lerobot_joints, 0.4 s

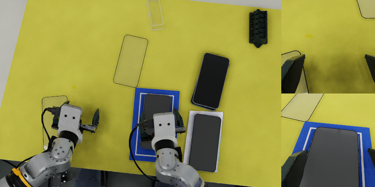R joints -13 -24 27 -37 53 49 -55, 282 -66 32, 83 13 -53, 16 -99 0, 79. L joints -11 59 -29 -33 -68 25 40, 285 143 25, 81 -15 -57, -18 -98 -1, 79. Camera 144 -25 976, 20 1 -98, 7 -100 0
{"right_j1.pos": -13.3, "right_j2.pos": -23.6, "right_j3.pos": 27.5, "right_j4.pos": -37.1, "right_j5.pos": 52.7, "right_j6.pos": 49.4, "right_j7.pos": -54.5, "right_grip.pos": 99, "left_j1.pos": -10.8, "left_j2.pos": 58.5, "left_j3.pos": -29.0, "left_j4.pos": -33.1, "left_j5.pos": -67.9, "left_j6.pos": 25.5, "left_j7.pos": 40.3, "left_grip.pos": 99}

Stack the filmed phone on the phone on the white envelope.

{"right_j1.pos": -10.3, "right_j2.pos": -14.9, "right_j3.pos": 35.1, "right_j4.pos": -35.0, "right_j5.pos": 41.6, "right_j6.pos": 42.3, "right_j7.pos": -64.1, "right_grip.pos": 100, "left_j1.pos": -2.0, "left_j2.pos": 59.1, "left_j3.pos": -23.8, "left_j4.pos": -31.9, "left_j5.pos": -65.5, "left_j6.pos": 16.5, "left_j7.pos": 43.4, "left_grip.pos": 100}
